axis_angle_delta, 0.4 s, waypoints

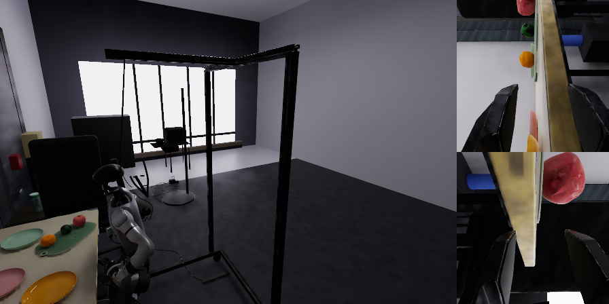R 127 -317 2, 89 -45 -1, 0 -1 100, 40. L 103 77 7, 44 -90 0, -1 0 -100, 40. Camera -40 1221 850, -42 -87 -26, -90 44 0

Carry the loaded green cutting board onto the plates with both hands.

right position: 0.3 0.4 0.0; rotation: -0.02 -0.45 0.89 0.5; gripper: 3.9
left position: 0.0 0.0 0.0; rotation: -0.04 1.00 0.06 0.1; gripper: 3.9
